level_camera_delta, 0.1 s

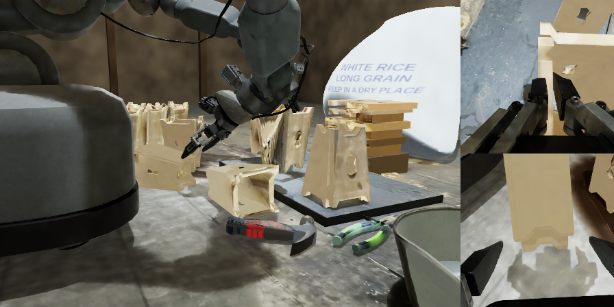R -96 205 963, -65 68 34, 46 0 89, 97. L 182 121 1025, 36 81 -46, -72 -7 -69, 9. Camera 298, 0 21 98, 100 0 0

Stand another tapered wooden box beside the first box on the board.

R500500500500500500501 L519500467500512500491
